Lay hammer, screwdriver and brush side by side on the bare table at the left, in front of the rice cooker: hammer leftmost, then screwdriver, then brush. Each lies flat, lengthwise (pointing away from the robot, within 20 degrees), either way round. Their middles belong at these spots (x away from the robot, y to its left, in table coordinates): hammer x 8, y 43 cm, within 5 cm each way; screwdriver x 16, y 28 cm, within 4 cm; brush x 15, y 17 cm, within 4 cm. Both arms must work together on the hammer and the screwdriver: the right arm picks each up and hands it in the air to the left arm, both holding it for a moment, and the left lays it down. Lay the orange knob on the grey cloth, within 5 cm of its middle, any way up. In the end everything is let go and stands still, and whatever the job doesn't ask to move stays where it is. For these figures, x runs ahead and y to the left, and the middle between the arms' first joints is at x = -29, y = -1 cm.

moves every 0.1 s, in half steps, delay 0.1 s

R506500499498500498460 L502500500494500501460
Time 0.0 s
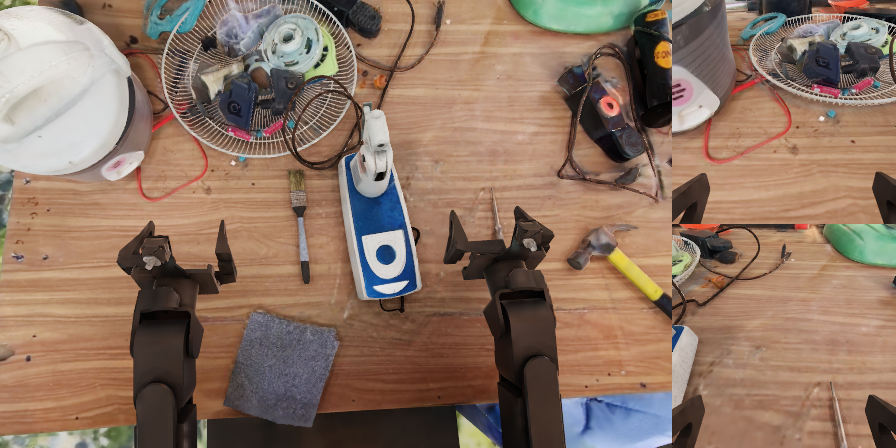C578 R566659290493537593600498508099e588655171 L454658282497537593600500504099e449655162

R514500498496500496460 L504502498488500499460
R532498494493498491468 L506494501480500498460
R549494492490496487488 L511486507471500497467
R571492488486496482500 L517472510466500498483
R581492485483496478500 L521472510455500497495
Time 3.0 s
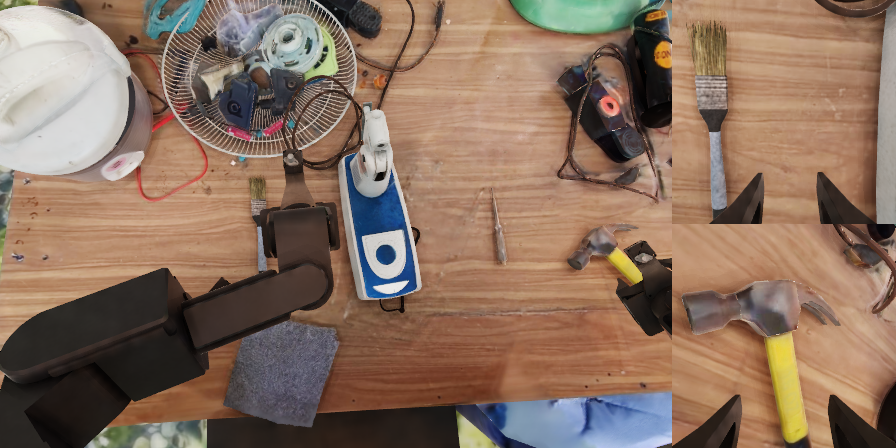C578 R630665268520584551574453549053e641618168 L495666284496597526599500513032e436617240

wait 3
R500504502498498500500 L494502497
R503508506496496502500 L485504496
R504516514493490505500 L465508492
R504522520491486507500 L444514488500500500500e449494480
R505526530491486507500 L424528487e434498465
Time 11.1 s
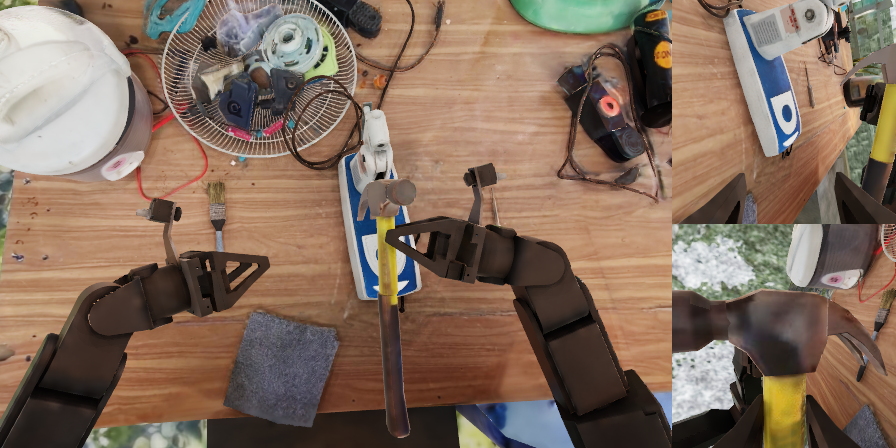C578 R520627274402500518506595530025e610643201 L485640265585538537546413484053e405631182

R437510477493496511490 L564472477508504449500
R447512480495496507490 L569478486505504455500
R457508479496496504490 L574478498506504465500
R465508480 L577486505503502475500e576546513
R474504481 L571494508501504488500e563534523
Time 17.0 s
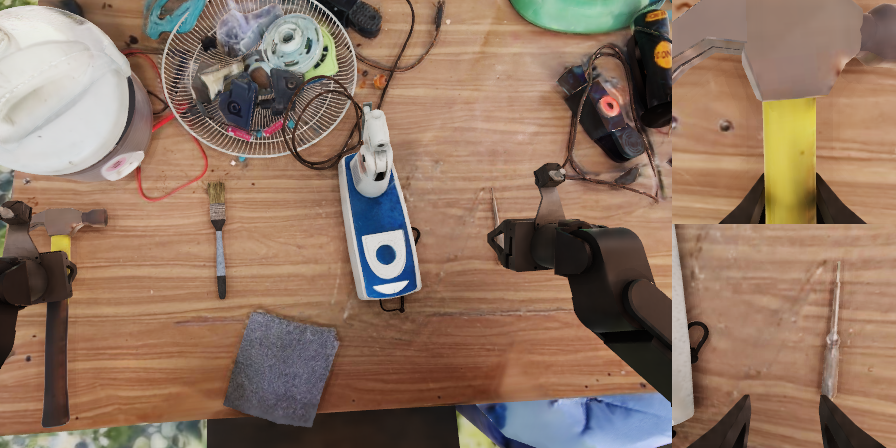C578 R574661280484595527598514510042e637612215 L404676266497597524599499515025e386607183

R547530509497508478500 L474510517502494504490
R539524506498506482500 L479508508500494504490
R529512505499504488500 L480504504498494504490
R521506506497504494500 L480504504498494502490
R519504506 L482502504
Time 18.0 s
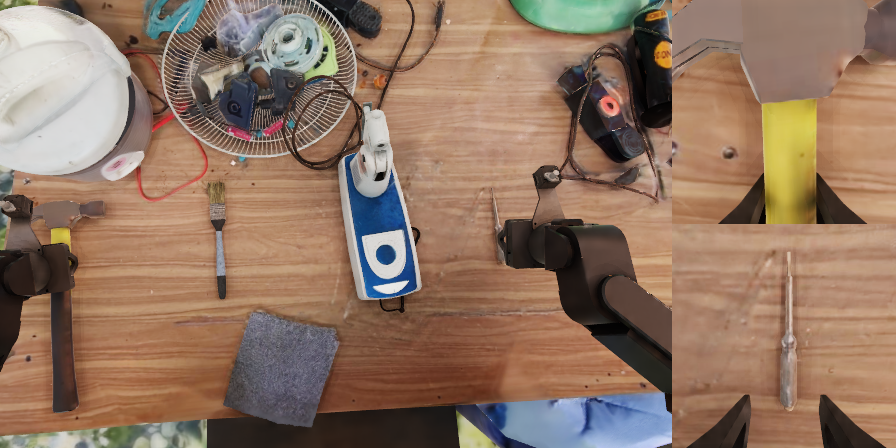C578 R580666281498597526600501506042e636610218 L402678269496596526599500516025e388609185

R508500501 L490502499
R506500501 L492500499
R504500500 L496500498
R504500500 L496500498
R504500500 L496500498
R504500500
R504500500
hold
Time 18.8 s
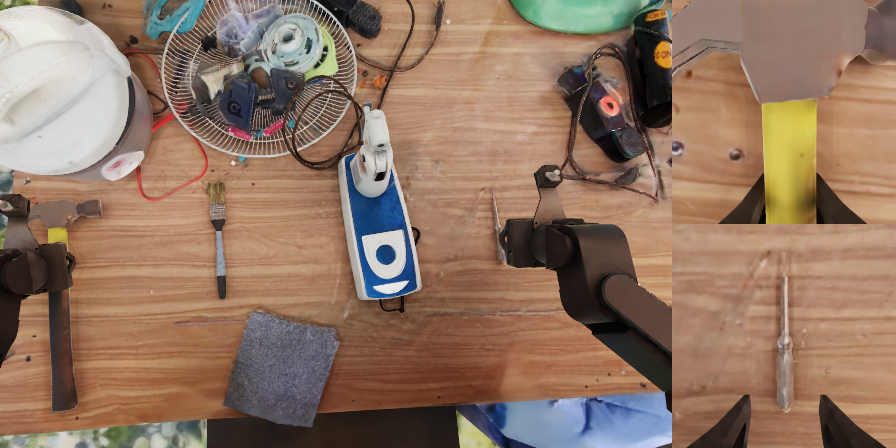C578 R581666281498597526600500506042e636610218 L402678269495596526599500517025e388609185

hold
hold
R500506502 L500502498500500500530
R500510504 L500502498500500500530
R499522506 L502502498500500500526
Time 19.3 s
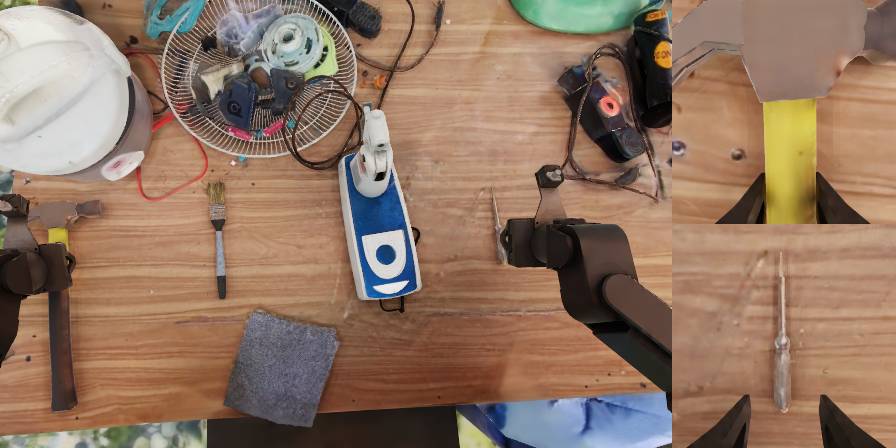C578 R582667281499597526600500505042e636610218 L401679269495597526598501517037e388609185

R494532505 L508498499500502498507
R492544503 L510488499
R482550502 L508478497
R479556496494496505500 L505458493
R483558492494496503500 L503438492
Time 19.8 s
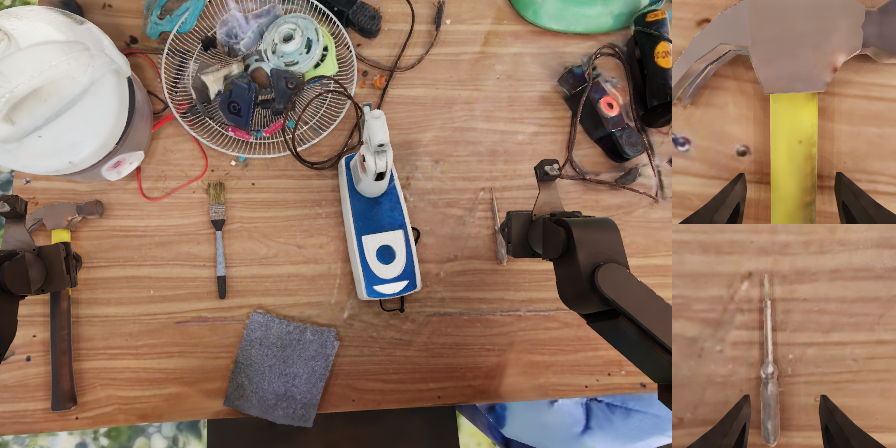C578 R583671286500596529600499505042e635612219 L401678269494597524598501518053e387608184

R489548489 L503428492
R484540488 L507432489
R483530488 L511450489
R482526486 L509464491
R484520486 L507484491
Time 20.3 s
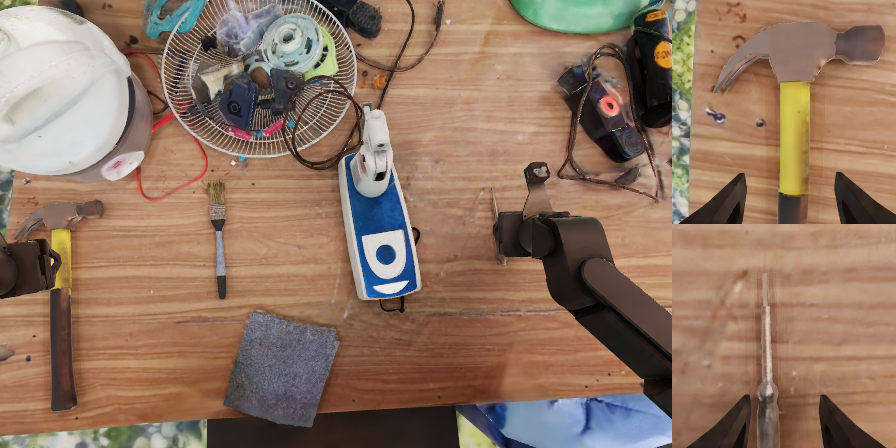C578 R583677287500596528600498506042e633614219 L401664267494596526598501518053e384601182

R482518484 L505492493
R482518484 L505498493
R482518484 L505498493
R482518484 L503498494
R485512490 L503498494
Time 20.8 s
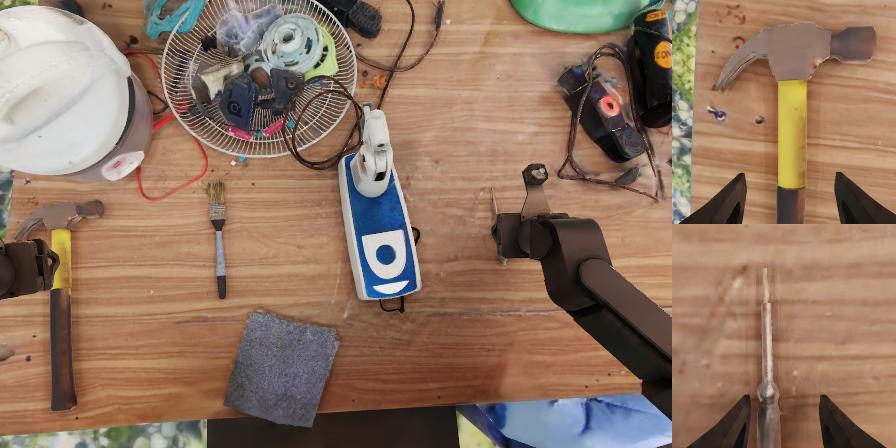C578 R583678286500596527600499506042e632614219 L401663267494596526598501518053e384601182

R491506495 L502498496
R498502498
hold
hold
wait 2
R498500496500500500460 L506496499502502498489
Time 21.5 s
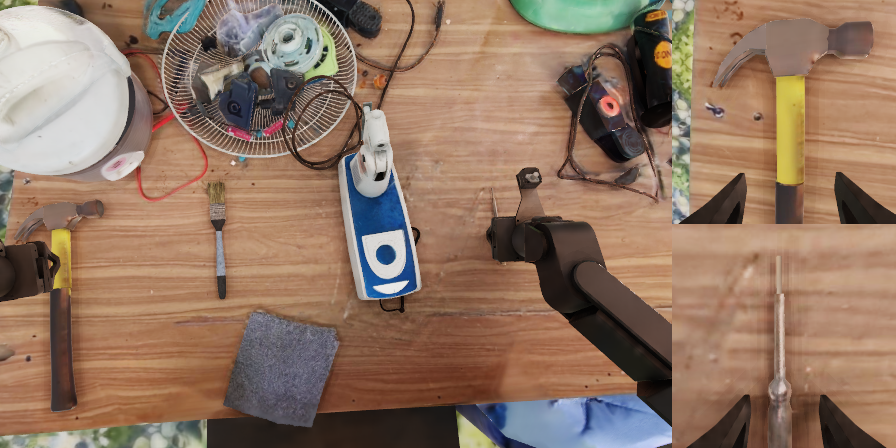C578 R581680285499596526600499506042e632615219 L401662266495596526598501518053e383600181

R495500494500500500460 L514494498501502494489
R495500494500500502473 L528488497505502487494
R496500496500500502487 L538484500506504483500
R496500498500500500487 L554476496507506477500
R498500498500500500487 L566470496511506471500
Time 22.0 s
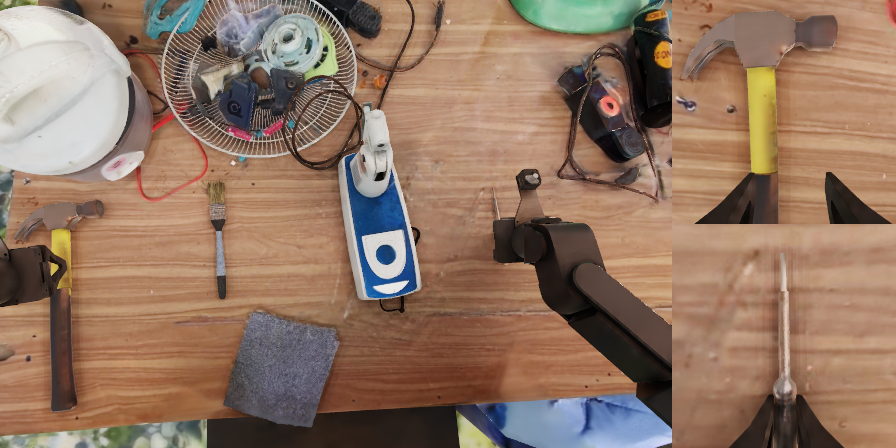C578 R581680285499596526600500506013e632616218 L408660265506596527598489516042e383601179

R495494494 L580464495512508466500
R495486491500498504490 L590462494512508460500
R490468487501498512490 L598460497515508458500
R492450485502498516490 L604464498515508456500
R491422491505498526490 L612468493513510454500
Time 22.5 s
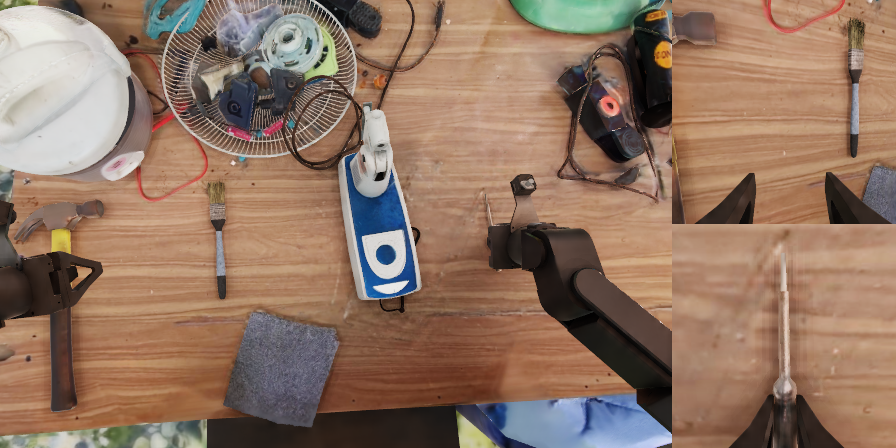C578 R577678281492597525600506508013e633616217 L427651263538586535590456508042e385604173

R483406492506496536490 L608466496515508454500
R464394498509494545490 L608468494515508454500e546578483
R452392500510494553490 L608470494513508454500e555584486
R444390504511494557490 L612472495512508450500
R444394504509494557490 L608472494513508452500
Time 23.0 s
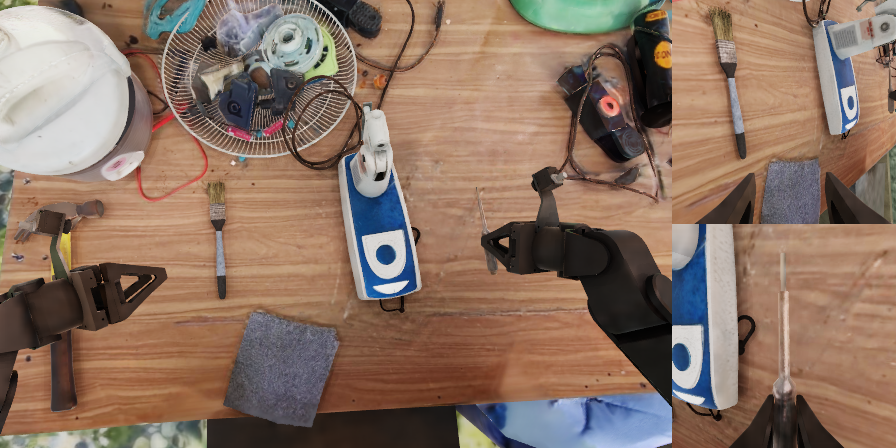C578 R565657278452585524588546514013e637615209 L453642262571559539566425495042e393619170

R434404506509496559490e475550473 L606476494513506452500
R415416500507494562490e453570477 L610476493513506452500
R398436488506492566490 L610478495511508452500
R398448490505494562490 L612478495511508454500
R398462488503496560490 L611486499505506459500
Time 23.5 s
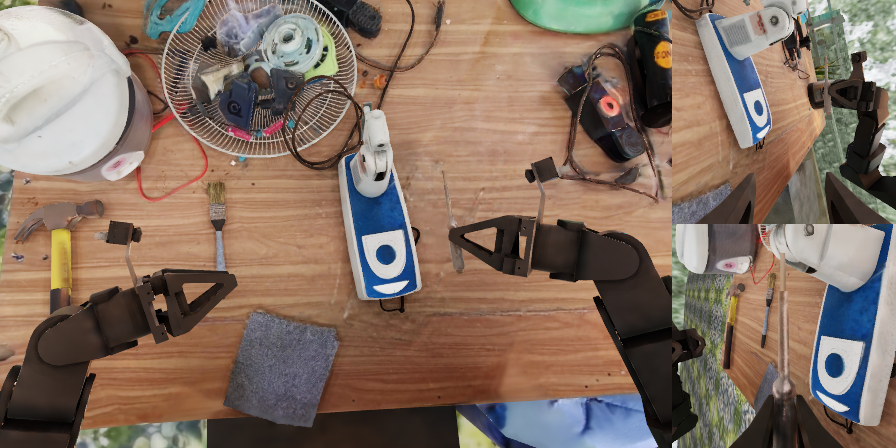C578 R543636275413545522549584523013e628628203 L479634260590522538531407480042e409635169

R394470488503494560490 L609492502504506463500
R398478488500494552490 L600494509503506471500e589554522
R403486493497496545490 L594494515501504478500e586546528
R417490493499496530490e413546496 L581494521502502484500
R427500494498498520490e425534499 L569494522503504492500
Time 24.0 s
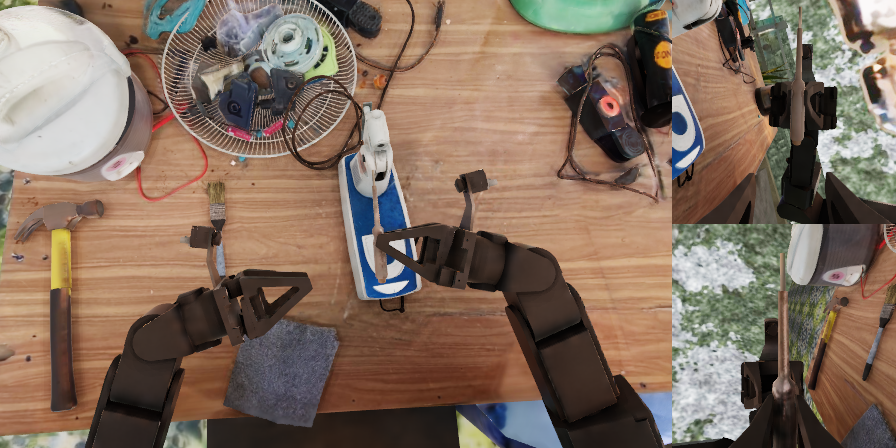C578 R517628272402500517504596527013e607645200 L501631259594497534506403476042e427648172

R454500499499500510490 L551496524
R474506501 L542496519
R492504503 L532496514
R496502504 L523498511
R498500504 L517498512
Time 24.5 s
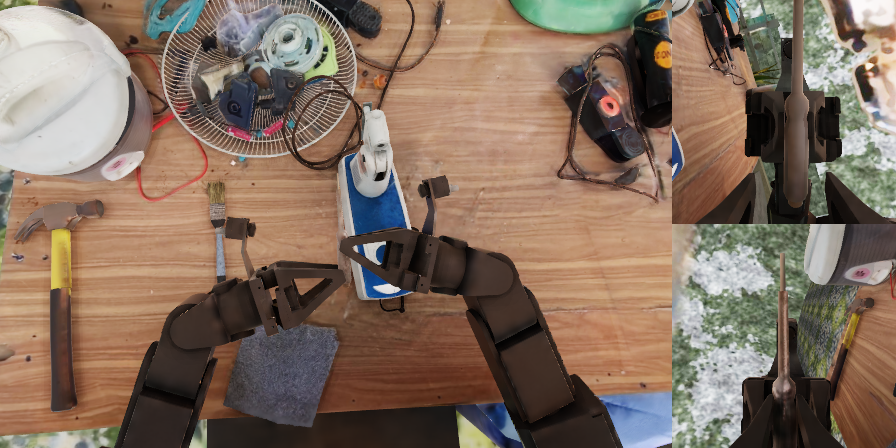C578 R508627270402492517497596526013e598649199 L509630262594495533503403474042e433650176

R498500504 L515498510
R498500504 L515498510
R498500504 L513498511
R500500504 L513498511
R500498504 L511498507
L504500504
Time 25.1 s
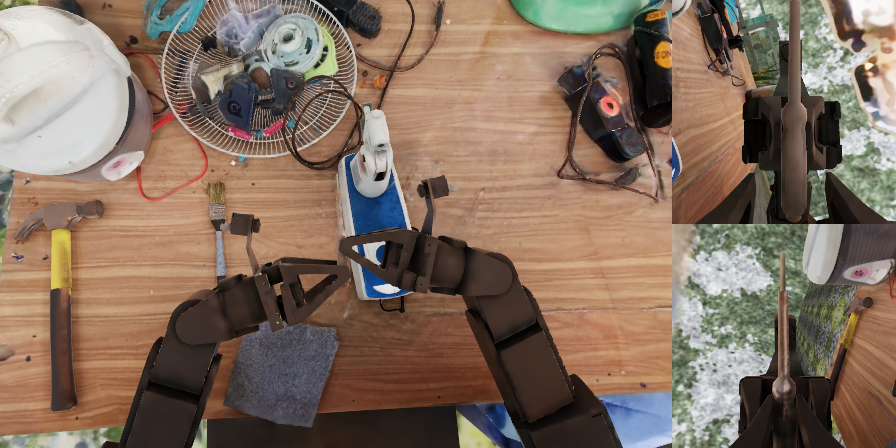C578 R508628270402493517497596526013e598649199 L511630263594494533503404474042e434651178

hold
hold
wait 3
L502500500500500500460
L502500500500500500460
L500500500500500500473
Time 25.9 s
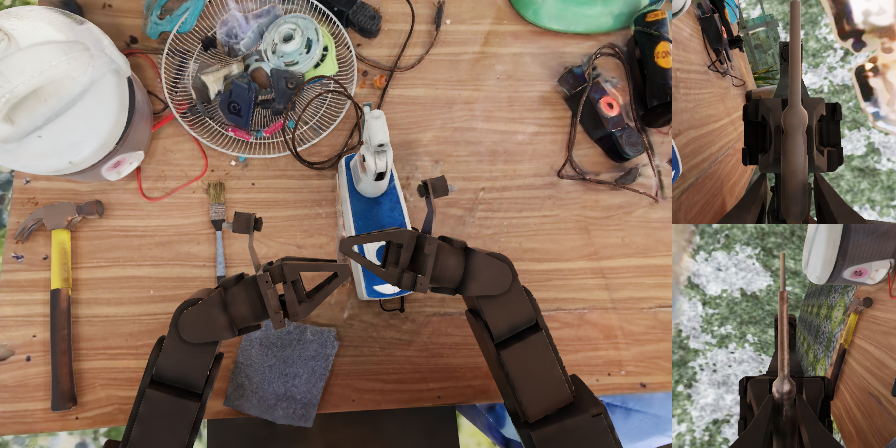C578 R508628271402493517498597526013e598649199 L511630263594494533503403474021e435651178

L500500500500500500487
L500500500500500500487
L500500500500500500487
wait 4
R500498500500500500527
R500500500500500500527
R500500500500500500523
R500502500500500500505
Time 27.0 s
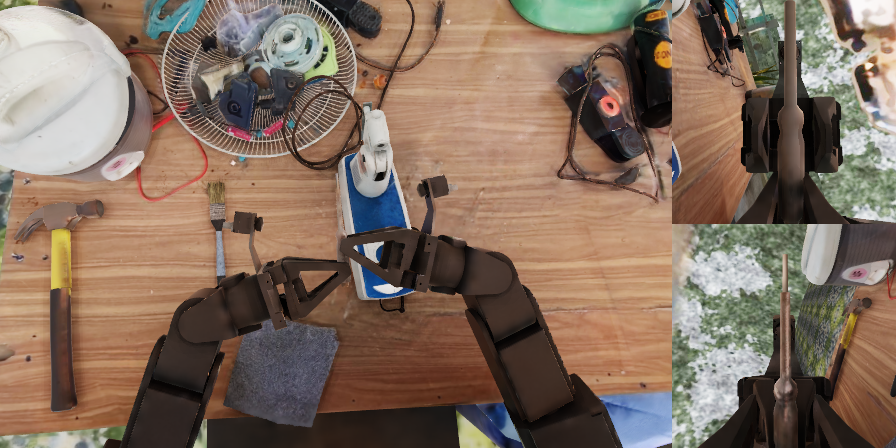C578 R508628271402493517498597526036e598649199 L511630263594494533503404474014e434651178

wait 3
R506502499 L492500499
R510500501 L486502498
R529502507502502496500 L463506496497498508490
R546504513503502492500 L443510492494496515490
R577504525510506481500 L408514488495494531490
R595500537515508474500 L397512482495494541490
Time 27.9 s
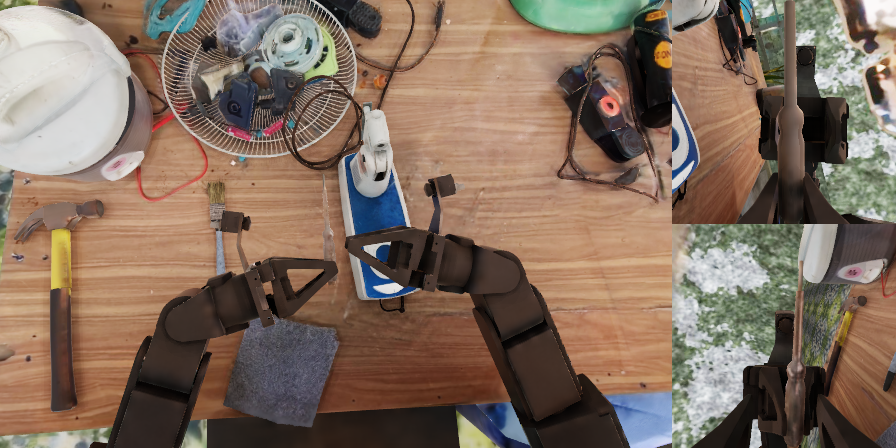C578 R512629271401496516501596527039e602647200 L505633264594502535511403478014e429648177

R608494550522508465500 L387518477494492553490
R615498557525510459500 L386520473493492559490
R612502568527512457500 L386518471491494561490
R607510574527514455500 L388516471491496563490
R587522589527514453500 L393520478491496563490
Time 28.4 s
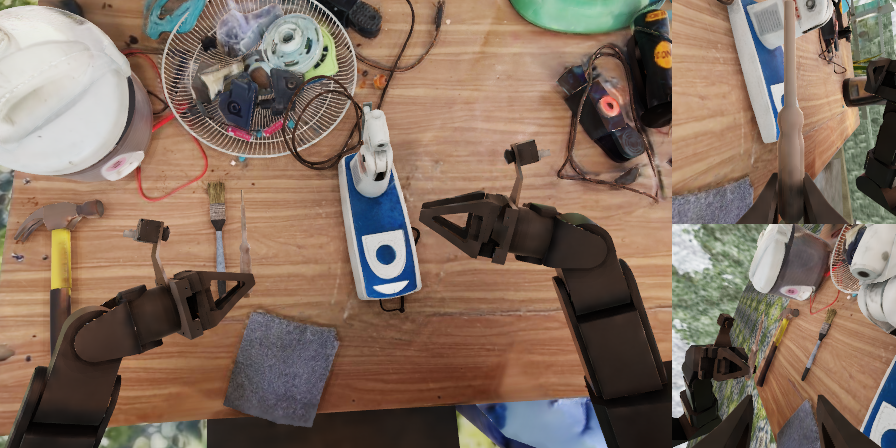C578 R536629283406523525533583545039e618636206 L478641260578549538556418491014e406633175

R571528596527512453500e516464549 L399522483491496561490e435426512
R544538606523512455500e493472563 L411534492489496562490e450436524
R525550610521512457500 L417544497487496560490
R501558611521510457500 L420554503487498560490
R487562610521510457500 L417566512487496560490
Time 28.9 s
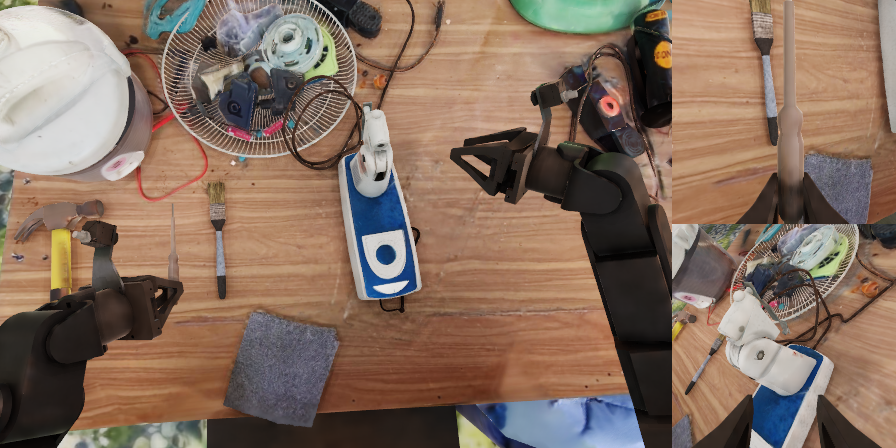C578 R549637309427552544567546557039e620627219 L453651258536586535592460503014e393618180

R469568600521510457500 L427582514484494550490
R463574595521510457500 L436588517485494542490
R451576582520508460500 L450586518490494531490
R446578577518508462500 L470584518492496519490
R451568562514508468500 L489568513495498509490
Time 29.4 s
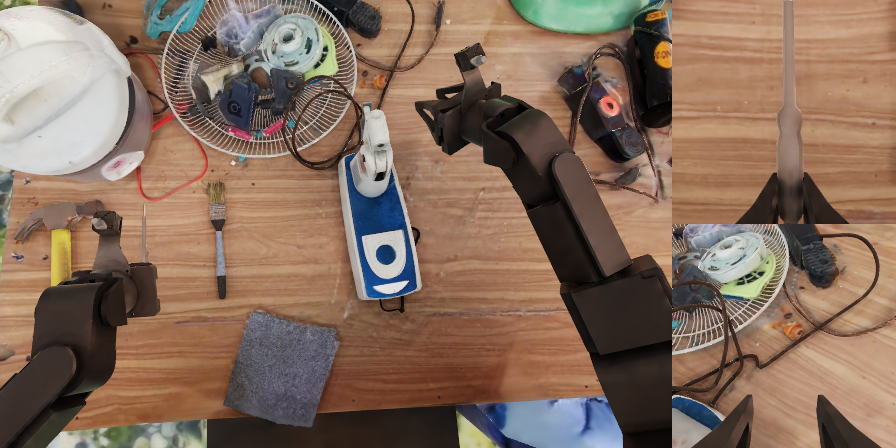C578 R542652334455562564583501556039e606623237 L437670263499596528600498509014e392614190

R459560549509506473500 L493554511
R477544531506504481500 L495528509
R490530521503504488500 L496518500
R501518510501504494500 L500508498
R500508504 L502506496
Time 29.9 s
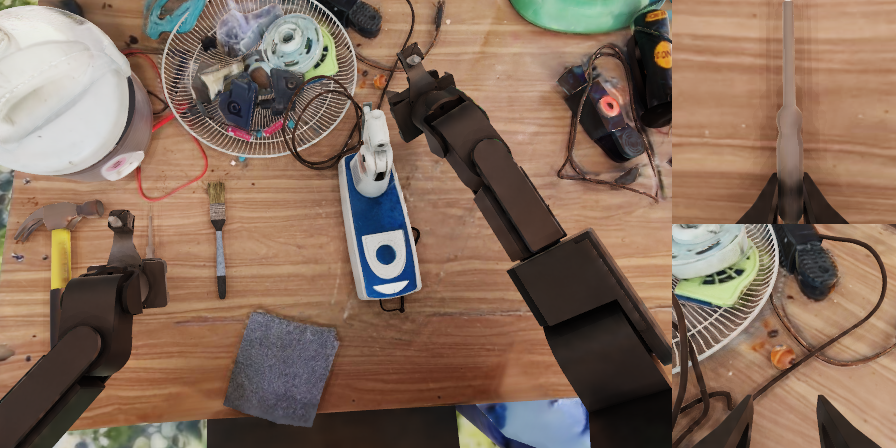C578 R534662343469563571583482552039e593621245 L436679265496596527600501510014e395618192

R498504500 L504504496
R498504500 L504504496
R498504500 L502504498
R498504500
hold
hold
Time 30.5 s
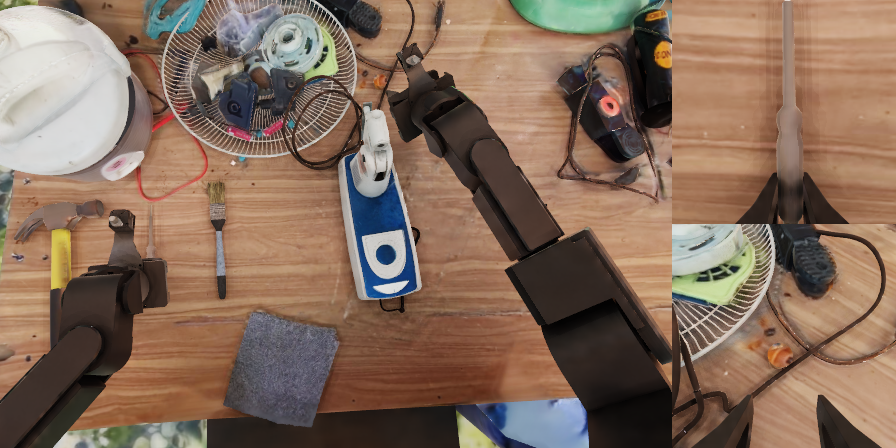C578 R535663344470563572583481552039e593621246 L436679265496596526600501510014e395618192

hold
hold
hold
R496506504 L500500500500500500530
R495512511 L500500500500500500529
R492524521 L500500500500500500524
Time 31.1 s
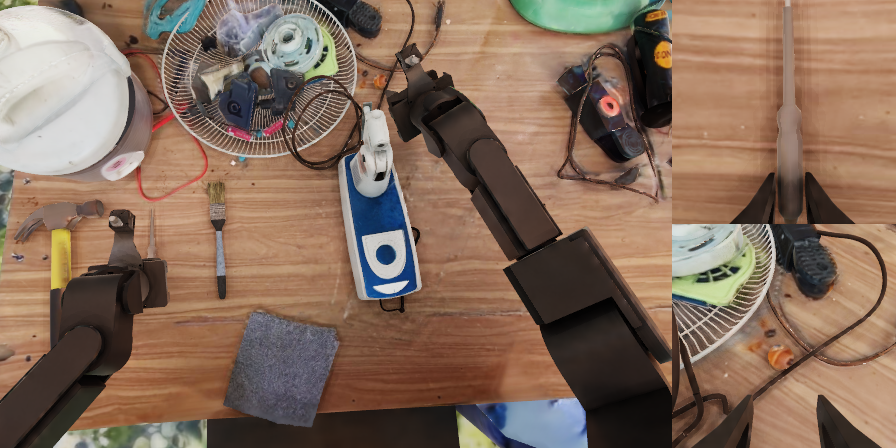C578 R534664344470562572584481552039e591621246 L436679265496596526600501509027e395618192

R489534527 L500498500500500500506
R490546533 L500490498
R492554535 L502480496
R498556532494502497500 L501460492
R503552528493504495500 L501440490
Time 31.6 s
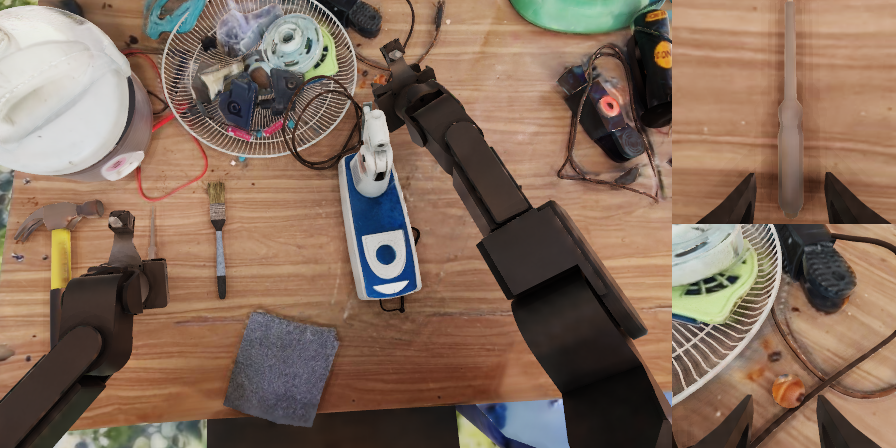C578 R529671352467561572583482553039e580616253 L437679264497597525599501510041e395618192

R510542519495504494500 L495426493
R513534509493504495500 L488420497506502503500
R518526502494504497500 L492434501506502501500
R518518502496504496500 L492448503506500501500
R516512500 L490466503e483468510
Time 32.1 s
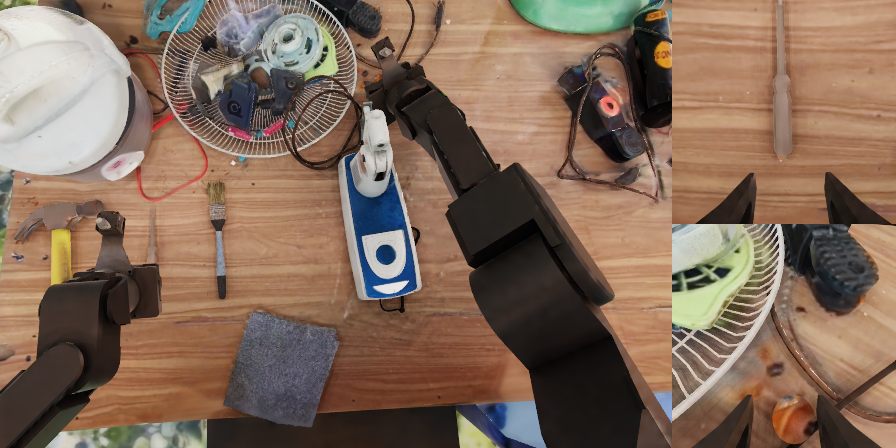C578 R528677356468562572583482553039e565605260 L438667261498597523600500509041e392613192

R510510499 L489476507506500503500e485472508
R506504499 L488484503503502506500
L494490499
L496490500
L494488503
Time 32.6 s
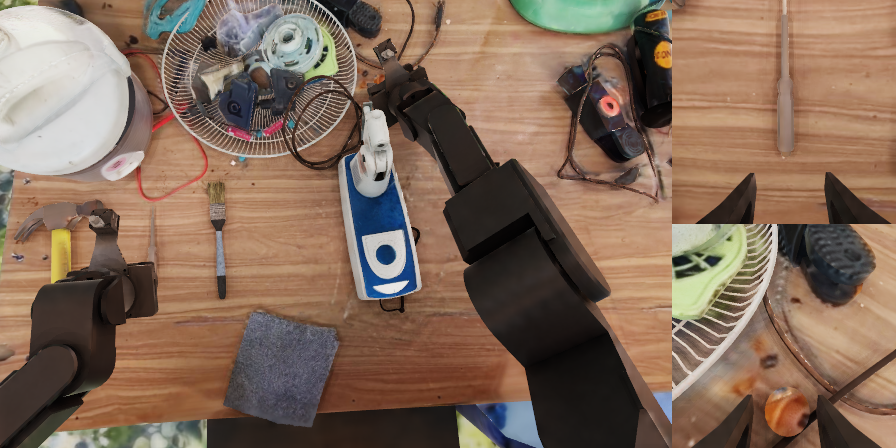C578 R529678356469563571583481552039e563603261 L437665261497597525599500510041e391611193

L492490501
L494494499
L498498498
L500500500
hold
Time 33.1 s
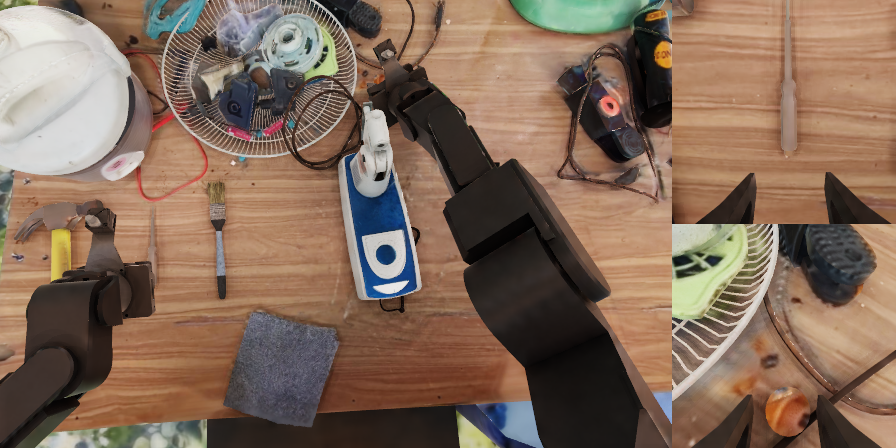C578 R529678356469563571583481552039e563603261 L437663261496597526600501510041e390610193

hold
R500500500500500500461
R500500500500500500461
R500500500500500500475
R500500500500500500476
R500500500500500500476
hold
R500496500
R500494500
R502482498
